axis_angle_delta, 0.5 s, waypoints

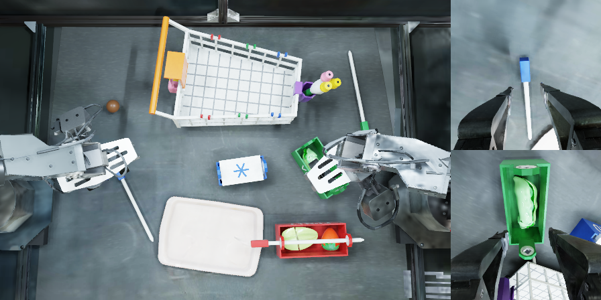R 76 -215 102, 1 2 -100, -53 85 1, 44. L 62 232 59, 2 1 -100, 45 -89 0, 31. Camera 0 1 862, 14 -1 -99, 0 -100 1

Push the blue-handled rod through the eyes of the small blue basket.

right position: 0.0 -0.2 0.2; rotation: -0.96 0.28 0.08 1.5; gripper: 4.4
left position: 0.1 0.0 0.1; rotation: 0.10 -0.50 0.86 0.1; gripper: 3.0
